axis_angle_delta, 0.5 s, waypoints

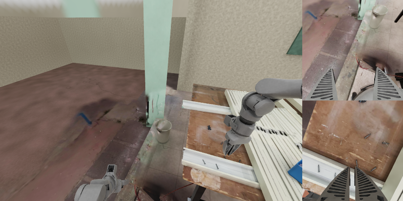R 453 -396 67, 1 0 -100, 9 -100 0, 13. L 423 230 -187, 49 -1 -87, 0 -100 1, 119. Base. Camera 50 26 671, 84 -1 -54, -1 -100 0

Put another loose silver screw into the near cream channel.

right position: 0.6 -1.7 -3.2; rotation: -0.01 0.24 0.97 3.3; gripper: 1.4
left position: 0.0 0.0 0.0; rotation: 0.06 1.00 0.04 0.1
base: 0.0 0.0 0.0
